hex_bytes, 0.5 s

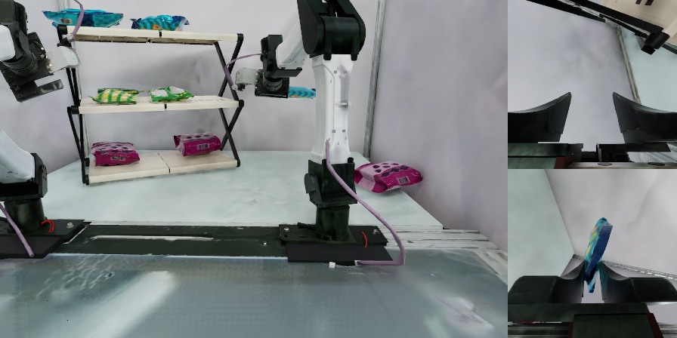R 89 57 1109, 0 28 96, 7 -96 28, 27. L -578 19 860, -33 27 90, 41 91 -12, 84. Camera 324, 0 28 96, 100 0 0

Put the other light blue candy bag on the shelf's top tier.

A22F4E67D611A347ABFFF800800800800800800000
